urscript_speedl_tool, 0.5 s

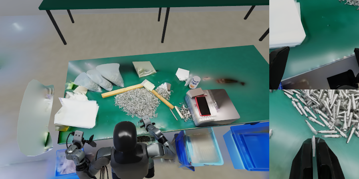R 62 1156 411, -30 70 65, 90 -1 43, 3. L -338 984 264, 24 58 78, 97 -5 -26, 82. Camera 1167, -1 85 53, 100 2 0

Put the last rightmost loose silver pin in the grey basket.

speedl(in_tool([0.017, -0.007, -0.046, -0.01, -0.01, 0.03]), a=5) # right
rq_move(255) # right
speedl(in_tool([0.000, 0.000, 0.000, 0.00, 0.00, 0.00]), a=5) # left
rq_move(0) # left
